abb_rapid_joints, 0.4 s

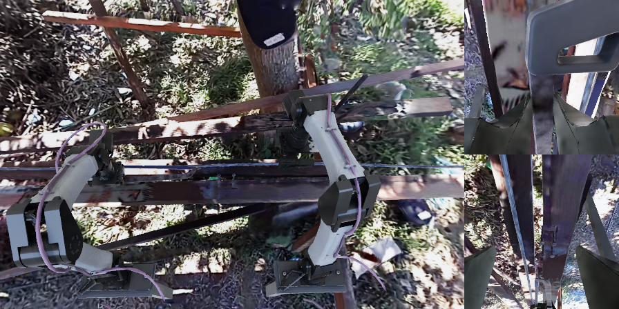R joints 11 106 108 -90 2 101, 340 -216 950, 4 -3 -100, -100 1 -4, 86. L joints 6 89 62 -52 -13 -88, 307 345 840, 17 25 -95, 98 6 19, 21. Camera -96 -25 1648, 53 -4 -84, -2 -100 3
T_ROB_R: MoveAbsJ [10.6,106.3,107.8,-89.8,2.1,101.4], vmax, fine, tool0;
T_ROB_R: g_MoveTo 86.3;
T_ROB_L: MoveAbsJ [5.7,88.9,62.2,-51.7,-13.4,-87.9], vmax, fine, tool0;
T_ROB_L: g_MoveTo 20.7;

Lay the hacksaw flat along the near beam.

T_ROB_R: g_MoveTo 86.9;
T_ROB_L: MoveAbsJ [7.0,84.5,51.9,-48.0,-14.5,-87.2], vmax, fine, tool0;
T_ROB_L: g_MoveTo 0.0;
